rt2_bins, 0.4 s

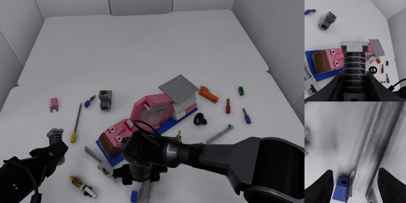R 233 52 56, 5 3 -100, 3 -100 -3, 53. L 225 219 279, 79 -40 -46, 5 -71 70, 24. Camera 7 37 688, 63 -5 -77, -8 -100 0

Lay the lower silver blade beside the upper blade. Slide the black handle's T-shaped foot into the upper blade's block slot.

0 129 143 135 129 106 179 121 128 128 128 128 128 128 255
